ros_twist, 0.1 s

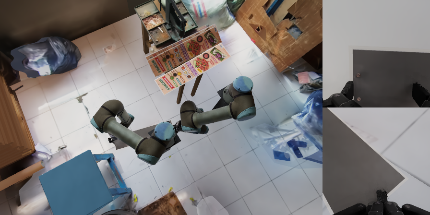R 126 94 17, 53 37 -77, 57 -82 0, 0. L 262 598 8, -32 2 -95, -20 -98 5, 88. Camera -208 429 2247, 24 -14 -96, -52 -86 0

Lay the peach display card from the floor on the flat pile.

right_twist: {linear: {x: -0.003, y: -0.004, z: 0.000}, angular: {x: 0.00, y: 0.00, z: 0.00}}
right_gripper: {position: 0.000}
left_twist: {linear: {x: 0.007, y: 0.009, z: 0.007}, angular: {x: -0.07, y: -0.43, z: 0.00}}
left_gripper: {position: 0.088}
